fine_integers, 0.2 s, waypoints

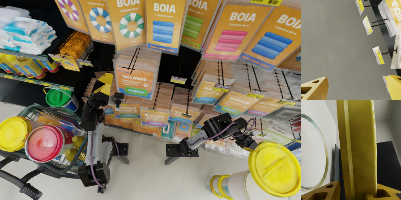R -21 -613 996, -74 -67 -7, -15 5 99, 21. L 153 149 1397, 30 -59 75, 94 8 -32, 64. Camera -172 2 1838, 49 -2 -87, 1 -100 2
-2139,-61292,99568,14772,-7796,-5266,2090,15279,14940,139712,2372,7682,-15176,6398

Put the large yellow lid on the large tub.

-4818,-62951,94337,15126,-8619,-7228,0,15267,14971,139820,2379,7628,-15157,6590
